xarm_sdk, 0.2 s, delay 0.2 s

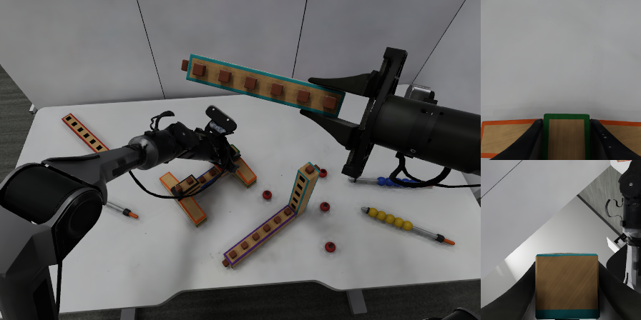R 260 -97 426, 62 76 -21, -60 27 -75, 31. L 432 18 70, 39 -50 -77, -79 -61 0, 31. Camera -3 8 704, 54 -2 -84, -5 -100 -1
right.set_servo_cartesian([259.9, -97.3, 426.2, -105.5, 38.4, -48.8])
right.set_gripper_position(268)
left.set_servo_cartesian([431.5, 17.8, 69.7, -179.7, -39.5, -52.5])
left.set_gripper_position(263)

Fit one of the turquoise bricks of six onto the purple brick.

right.set_servo_cartesian([259.9, -97.3, 426.2, -105.6, 38.4, -48.7])
right.set_gripper_position(0)
left.set_servo_cartesian([429.7, 18.9, 66.1, -179.9, -38.8, -52.6])
left.set_gripper_position(0)
